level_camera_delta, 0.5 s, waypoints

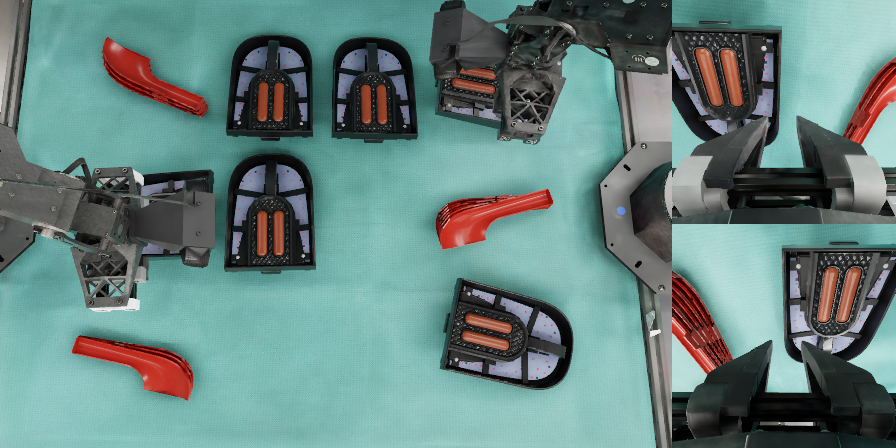R 223 694 320, 0 100 2, 13 -2 99, 26. L -228 708 129, 3 100 -2, 5 -2 -100, 26. Camera 791, 1 97 23, 100 -1 0

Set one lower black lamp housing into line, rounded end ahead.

R500500500500500500499 L492527503501504502499
